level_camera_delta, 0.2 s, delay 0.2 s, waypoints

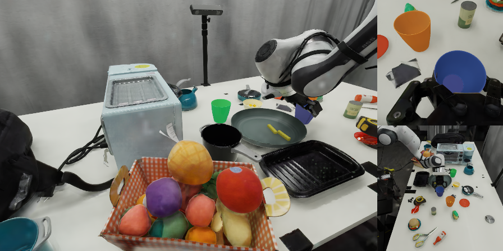R 438 335 631, 67 69 26, 36 0 -93, 74. Camera 386, -2 52 85, 100 4 0

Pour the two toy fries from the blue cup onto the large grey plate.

R500503498499500503513
